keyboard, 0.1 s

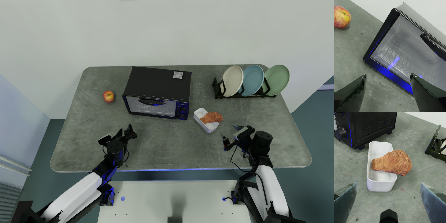R 300 765 392, -39 44 81, 86 -14 49, 76. L -200 740 391, 2 27 96, 83 -54 13, 53. Camera 900, 0 83 55, 100 0 0

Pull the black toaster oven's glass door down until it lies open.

R> r1 w5 k1 q3 l3 x1 L> d10 r4 w5 l4 x1
